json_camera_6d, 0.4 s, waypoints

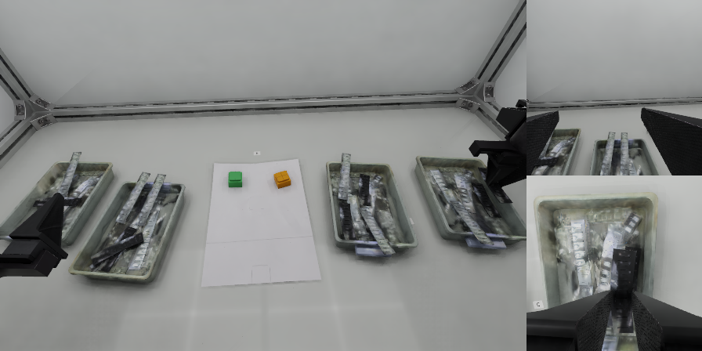R 451 11 495, 4 68 73, 99 5 -10, 21. L -304 33 324, 3 -73 68, 100 0 -4, 88. Camera 456, -3 -68 -73
{"right": {"position": [0.451, 0.011, 0.495], "rotation": [0.106, -0.734, 0.671, 0.994, 0.052, -0.100], "gripper": 0.021}, "left": {"position": [-0.304, 0.033, 0.324], "rotation": [-0.033, -0.682, -0.730, 0.999, -0.002, -0.044], "gripper": 0.088}}

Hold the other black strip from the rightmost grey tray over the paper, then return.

{"right": {"position": [0.458, 0.032, 0.514], "rotation": [0.129, -0.729, 0.673, 0.991, 0.076, -0.108], "gripper": 0.010}, "left": {"position": [-0.304, 0.033, 0.323], "rotation": [-0.034, -0.684, -0.729, 0.999, -0.001, -0.045], "gripper": 0.088}}
